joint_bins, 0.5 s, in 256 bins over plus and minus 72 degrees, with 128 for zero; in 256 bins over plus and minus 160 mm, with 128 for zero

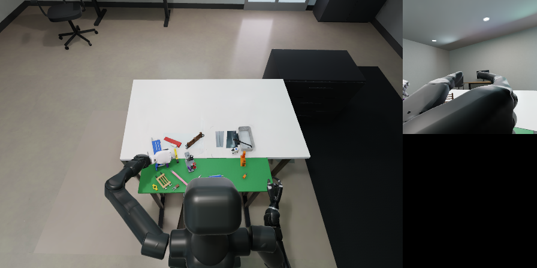R joints 20 -27 -3 -21 38 -15 -23, 317 -379 169, 78 41 47, 50 -87 -6, 24, tips 2 91 166, 2 135 185, -10 96 122, -27 101 119, -48 106 117. L joints -70 55 -95 24 70 -13 39, 541 227 73, 68 -5 -74, -9 -100 -1, 18, tips -4 105 163, -3 144 171, 7 110 114, 24 113 115, 42 111 114. Camera -88 40 1249, 56 -3 -83, -4 -100 1

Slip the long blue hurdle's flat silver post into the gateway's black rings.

128 128 128 128 128 128 128 77 128 128 128 128 128 128 128 128 128 128 128 128 128 128 128 127 130 128 128 123 127 123 167 127 117 131 127 141 130 128 128 128 128 128 128 128 128 128
